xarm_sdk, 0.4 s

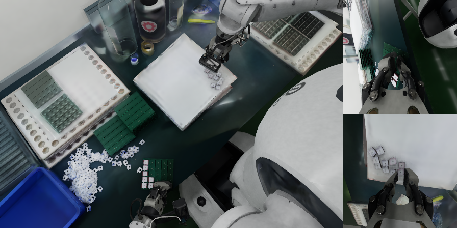R 380 -138 84, -7 31 -95, 98 22 0, 15. L 163 285 13, 30 -76 -57, -65 28 -71, 0. Camera 158 261 819, 23 -20 -95, -66 -75 0
right.set_servo_cartesian([379.8, -138.4, 84.0, 179.9, -18.3, 102.7])
right.set_gripper_position(107)
left.set_servo_cartesian([162.7, 285.3, 12.7, -128.9, -24.2, -140.1])
left.set_gripper_position(0)

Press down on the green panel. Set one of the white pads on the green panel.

right.set_servo_cartesian([346.3, -33.0, 98.5, 176.9, -18.7, 109.1])
right.set_gripper_position(0)
left.set_servo_cartesian([162.8, 285.3, 12.6, -128.9, -24.2, -140.0])
left.set_gripper_position(2)
